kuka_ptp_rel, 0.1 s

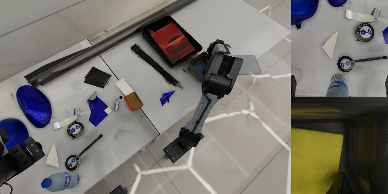R joints -59 122 89 -57 24 29, 151 -608 29, -34 -22 -91, -94 -1 35, 0. L joints 13 77 98 -85 6 11, 271 275 300, 45 0 -89, 1 -100 0, 98. Camera 9 0 810, 35 -26 -90, -60 -80 0

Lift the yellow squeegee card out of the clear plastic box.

R: PTP_REL {A1 0.00, A2 0.12, A3 -0.02, A4 0.09, A5 -0.07, A6 0.02}
